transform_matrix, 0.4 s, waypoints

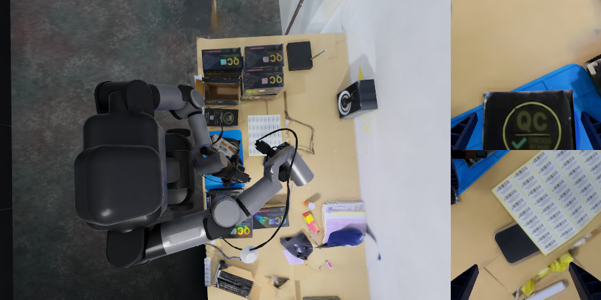R 488 15 177, -4 16 -99, 64 76 10, 85. L 332 -53 21, 42 -21 -88, -43 -90 1, 97. Camera 280 -13 1174, 0 7 -100, 100 -8 0
right matrix: -0.767 0.640 -0.043 0.488 0.628 0.762 0.160 0.015 0.135 0.096 -0.986 0.177; gripper: 0.085
left matrix: 0.798 -0.433 0.420 0.332 -0.380 -0.902 -0.207 -0.053 0.468 0.006 -0.884 0.021; gripper: 0.097

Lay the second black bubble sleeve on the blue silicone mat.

right matrix: -0.766 0.642 -0.043 0.488 0.629 0.761 0.160 0.015 0.136 0.096 -0.986 0.177; gripper: 0.086
left matrix: 0.783 -0.443 0.438 0.332 -0.384 -0.897 -0.220 -0.049 0.490 0.004 -0.872 0.048
